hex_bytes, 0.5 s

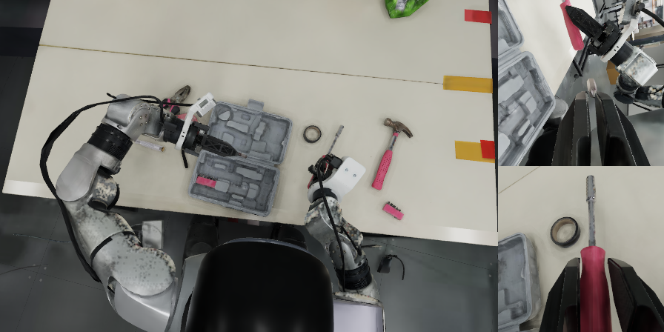R 170 683 151, 20 62 76, 82 31 -47, 20. L -28 601 159, 90 35 -26, 24 -90 -37, 4. Camera 755, 1 98 21, 100 -1 0

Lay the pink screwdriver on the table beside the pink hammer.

83A78D78CC1D76760FFFF800800800800800800FFF
